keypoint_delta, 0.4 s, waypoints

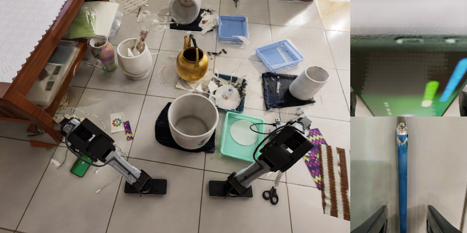R 500 950 347, 4 99 16, 99 -1 -16, 38. L -475 957 288, -14 94 -32, 91 0 -41, 97. Camera 971, -1 88 47, 100 2 0

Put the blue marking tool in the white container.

R499510503493500500502501498 L503503503506500499497500502
